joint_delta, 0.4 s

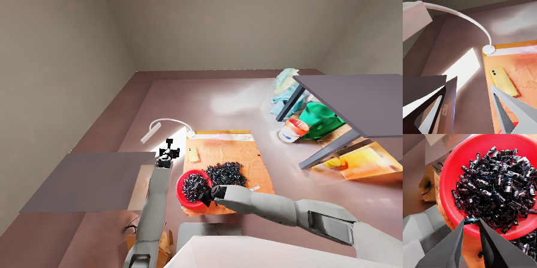R joints -27 -34 85 98 -50 -42 -9, 316 62 79, 9 46 -89, 87 -47 -16, 28. L joints -5 8 0 -98 -1 39 -1, 607 289 224, 81 9 -58, 1 -99 -15, 89. Torso joints -345. Base. Camera 160 60 938, 64 1 -77, 0 -100 0

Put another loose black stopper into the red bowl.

R501527494468497514488472 L500500500500500500500499 B500500500
